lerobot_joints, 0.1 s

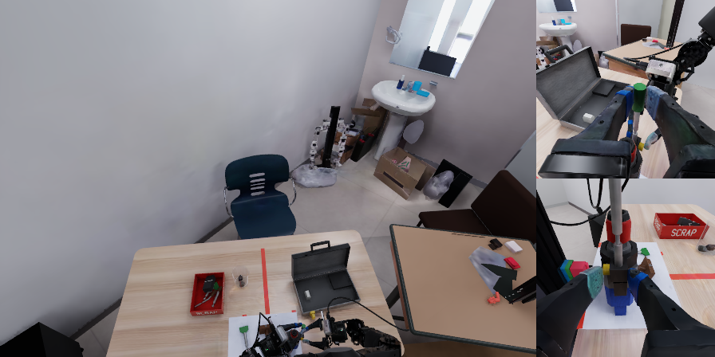R joints 22 55 -74 59 -5 33 76, 166 -116 144, 1 99 -14, 100 -1 0, 24. L joints -2 -33 66 112 -14 3 -9, 166 -101 253, 43 -90 1, -90 -43 0, 12. Camera -103 26 1256, 70 -5 -71, -8 -100 -1
{"right_j1.pos": 21.5, "right_j2.pos": 54.9, "right_j3.pos": -74.1, "right_j4.pos": 59.1, "right_j5.pos": -4.8, "right_j6.pos": 32.7, "right_j7.pos": 75.7, "right_grip.pos": 25, "left_j1.pos": -2.0, "left_j2.pos": -33.1, "left_j3.pos": 66.3, "left_j4.pos": 112.1, "left_j5.pos": -13.9, "left_j6.pos": 3.5, "left_j7.pos": -9.1, "left_grip.pos": 13}

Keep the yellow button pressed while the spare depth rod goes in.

{"right_j1.pos": 21.5, "right_j2.pos": 54.9, "right_j3.pos": -74.1, "right_j4.pos": 59.1, "right_j5.pos": -4.8, "right_j6.pos": 32.7, "right_j7.pos": 75.7, "right_grip.pos": 13, "left_j1.pos": -2.0, "left_j2.pos": -32.8, "left_j3.pos": 66.4, "left_j4.pos": 110.1, "left_j5.pos": -13.9, "left_j6.pos": 3.1, "left_j7.pos": -10.3, "left_grip.pos": 0}
